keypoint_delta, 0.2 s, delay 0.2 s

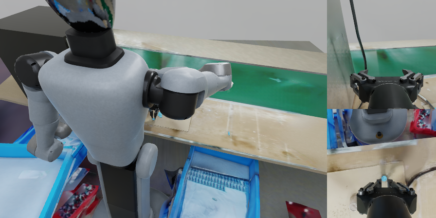R -62 842 815, -1 100 0, -92 -1 38, 16. L -235 674 1032, 39 29 87, 91 1 -41, 102. Camera 862, 0 68 73, 100 0 0

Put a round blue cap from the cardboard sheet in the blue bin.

R519476471496499503505499499
